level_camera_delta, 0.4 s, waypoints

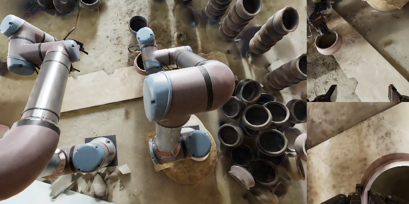R 77 1005 400, 23 97 -5, -96 23 18, 11. L -293 829 335, 48 87 -4, -41 18 -89, 88. Camera 1119, 6 98 17, 100 -6 0

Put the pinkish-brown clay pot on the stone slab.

R471516423500500500489 L507598524471466471500
